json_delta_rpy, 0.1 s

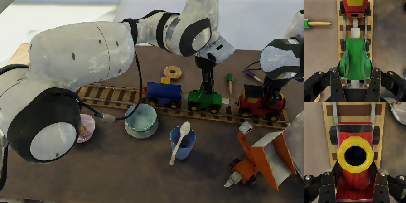R 548 -349 84, 0 0 -100, -100 10 0, 47. L 566 -139 126, -2 -22 -97, -100 8 1, 53. Camera 9 2 705, 63 8 -77, 9 -100 -3

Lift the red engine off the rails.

{"right": {"grip": 0.08}, "left": {"position": {"x": 0.1, "y": 1.8, "z": 0.0}, "grip": 0.14}}
